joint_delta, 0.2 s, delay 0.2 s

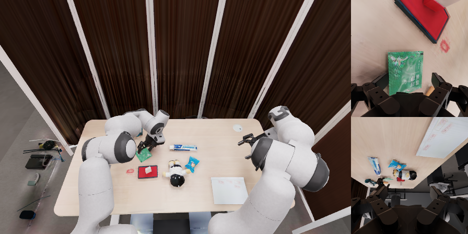R joints -29 25 -9 -104 36 82 -16, 457 -414 215, -16 80 -57, -98 -20 0, 85. L joints 8 49 -27 -91 40 103 61, 568 182 27, -33 43 -84, -50 67 54, 85. Camera -105 19 1128, 67 -4 -74, -2 -100 3

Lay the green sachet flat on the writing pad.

R500500500500500500500501 L504496501490495506495499
